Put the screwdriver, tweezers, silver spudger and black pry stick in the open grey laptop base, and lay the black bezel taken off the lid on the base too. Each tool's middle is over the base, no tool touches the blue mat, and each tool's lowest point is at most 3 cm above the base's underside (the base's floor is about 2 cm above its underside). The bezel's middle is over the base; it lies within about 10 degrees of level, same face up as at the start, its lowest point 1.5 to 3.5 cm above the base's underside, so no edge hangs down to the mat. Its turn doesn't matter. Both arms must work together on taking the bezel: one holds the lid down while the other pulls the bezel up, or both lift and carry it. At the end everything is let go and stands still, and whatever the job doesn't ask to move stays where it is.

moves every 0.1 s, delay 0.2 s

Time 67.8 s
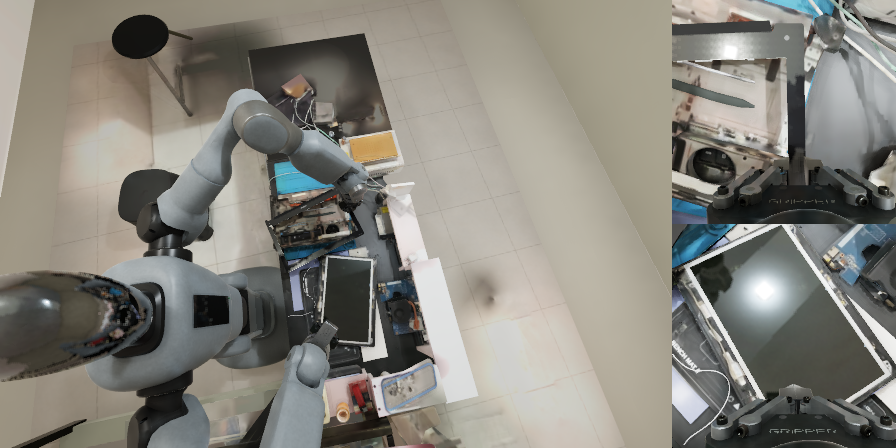C573 R492752239519595525581500441000e470616156 L512773346503600499590497543014e453622347

Re498492509 L498509508
Re498492509 L500512503
L499513502e508508497
L500510501
L500508503
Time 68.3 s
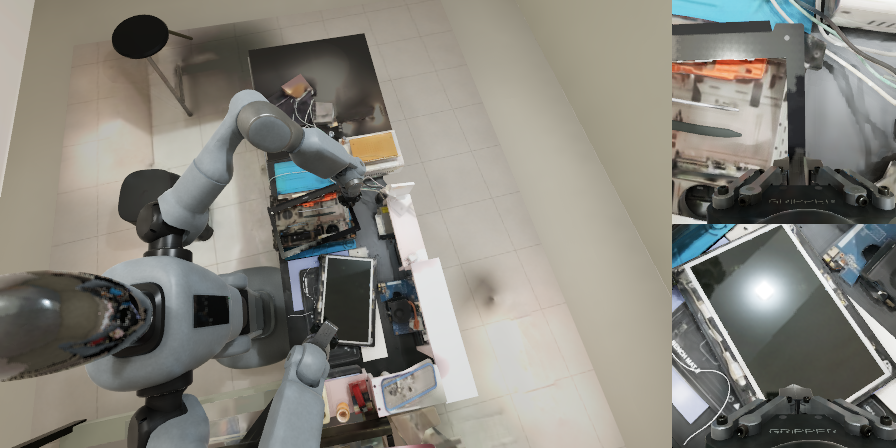C573 R492752239519595525581500441000e470614158 L512777352505600498595496532014e454626349

L500506503
L500505502
L501505502
Re499495506 L501506501
Re499494507 L501506501
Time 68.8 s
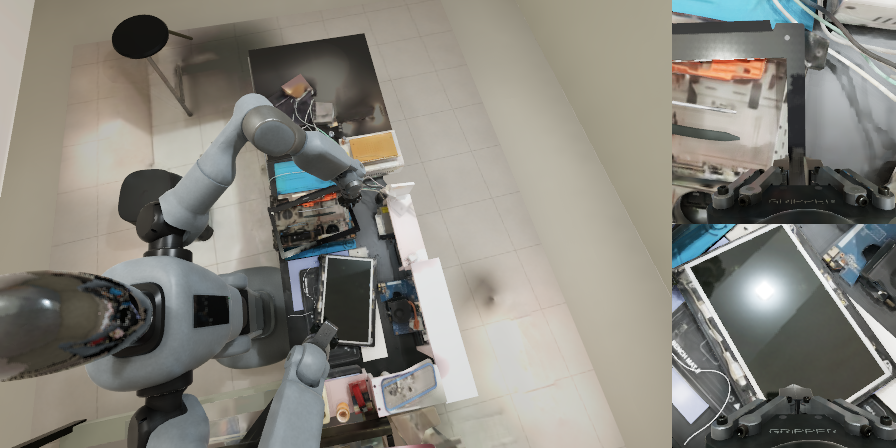C573 R492752239519595525581500441000e470614159 L512781353505600498595496532014e456628348

L501504500
L501502501500500500517
L501501501500500500517
L501501500500500500514
hold
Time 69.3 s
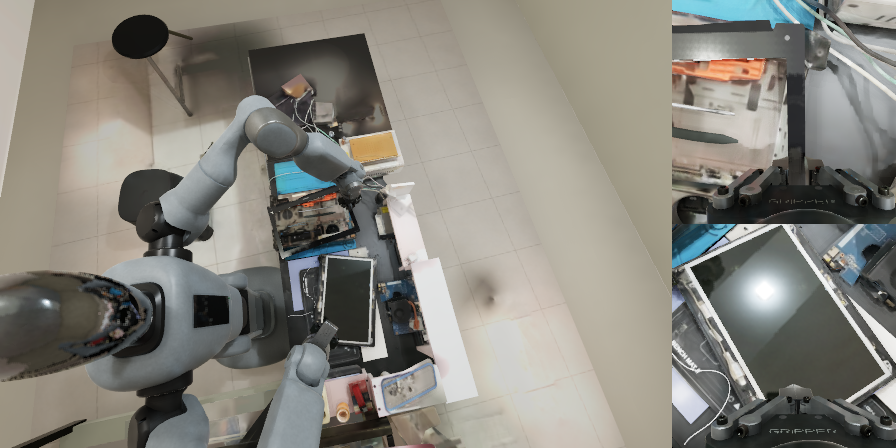C573 R492752239519595525581500441000e470613160 L512782353505600498595496532015e457629348

hold
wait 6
L499490500
L499479500
L500466501
L498459502
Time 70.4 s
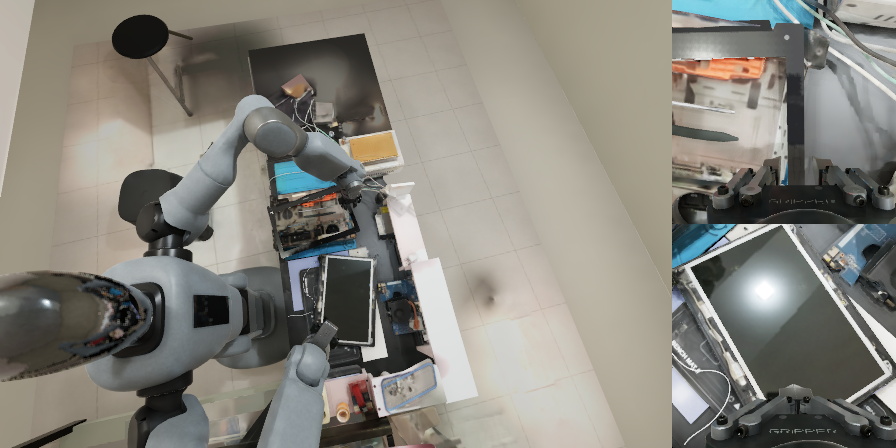C573 R492752239519595525581500441000e470612161 L512780353505600498595496532030e455627348

L499452502
L498450501
L499460501
L499472502e490483491
L497488502e496491493
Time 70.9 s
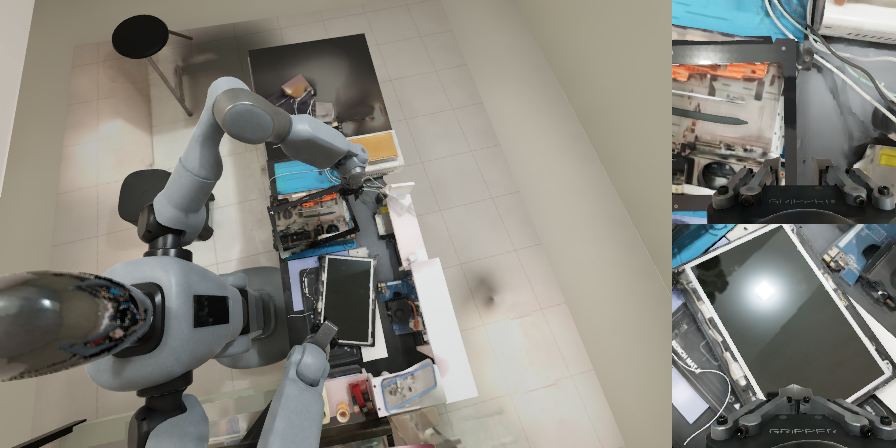C573 R492752239519595525581500441000e470612161 L512757352505600498595496532030e447614346

L498497501
L497501501
L498500501
L498500501
hold
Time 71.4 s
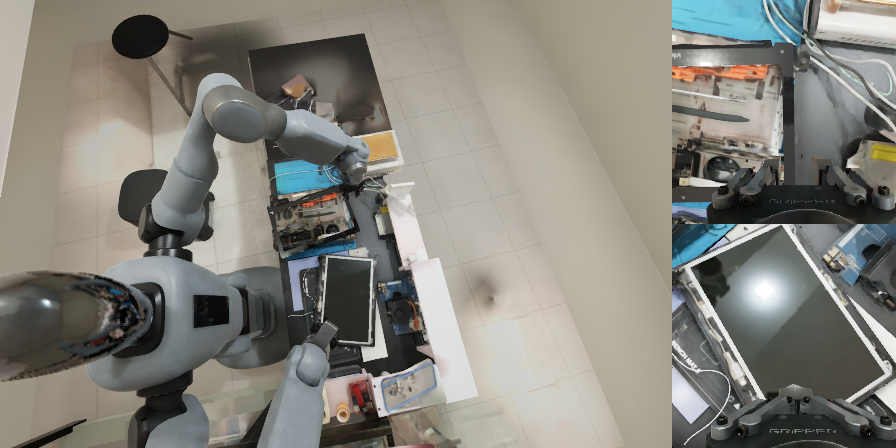C573 R492752239519595525581500441000e470612161 L512752353505600498595496532030e444610344

hold
hold
hold
hold
hold
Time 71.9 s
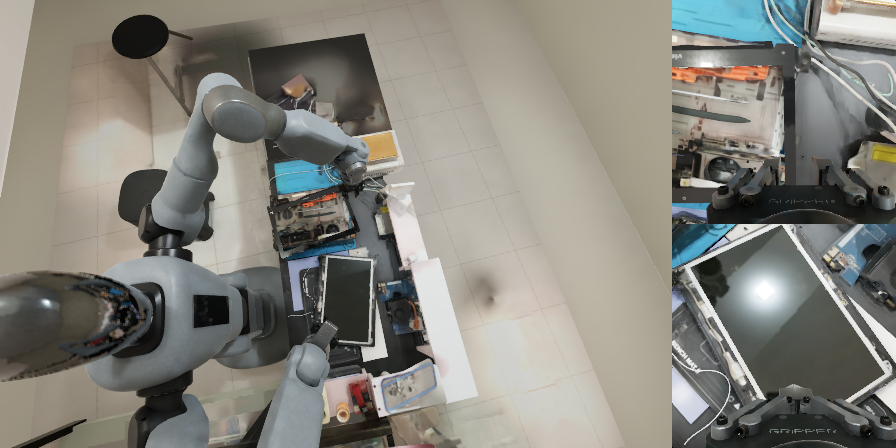C573 R492752239519595525581500441000e470612161 L512752353505600498595496532030e444610344

hold
hold
hold
hold
hold
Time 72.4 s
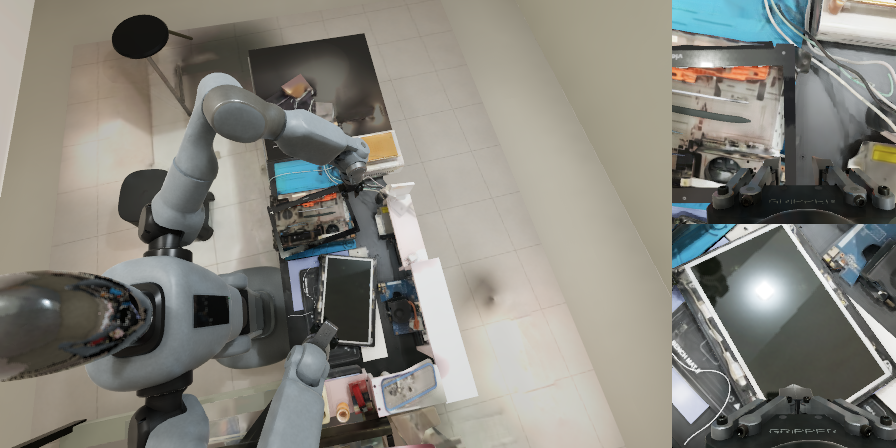C573 R492752239519595525581500441000e470612161 L512752353505600498595496532030e444610344

hold
hold
hold
hold
hold
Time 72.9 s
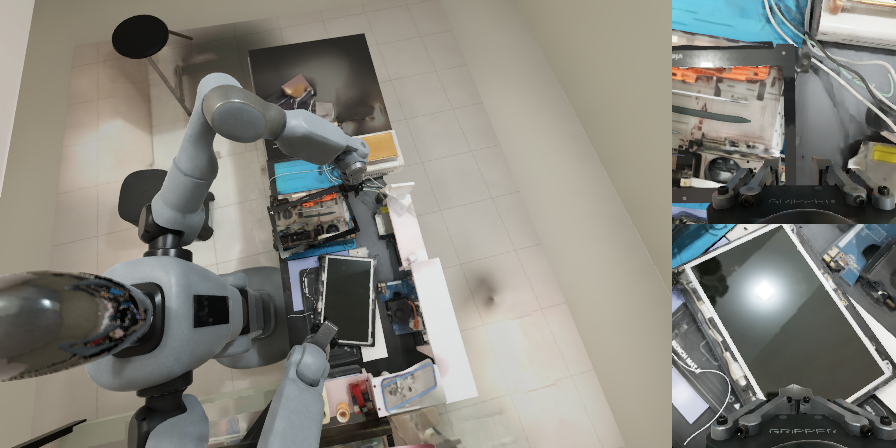C573 R492752239519595525581500441000e470612161 L512752353505600498595496532030e444610344

done
